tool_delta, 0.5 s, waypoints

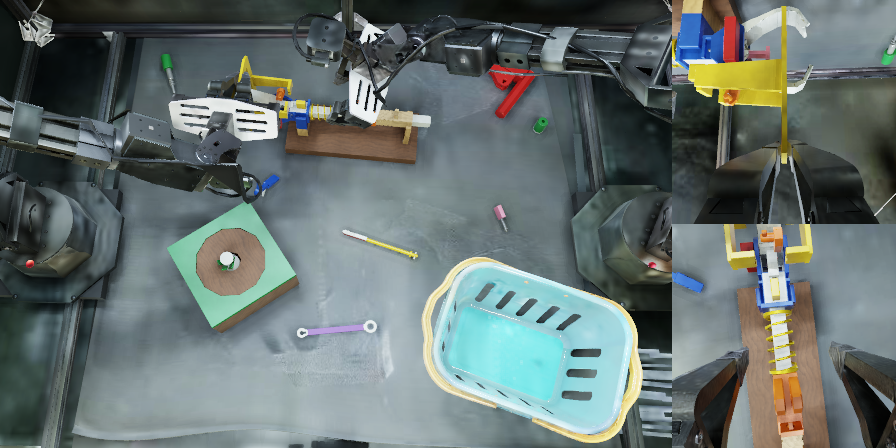R -14 755 465, -56 82 11, 18 -1 98, 61. L -154 697 467, 9 48 87, -99 0 10, 4. Camera 862, -2 95 32, 100 2 0

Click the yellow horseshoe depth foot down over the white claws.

R500500500500500500501 L506497504500500500496
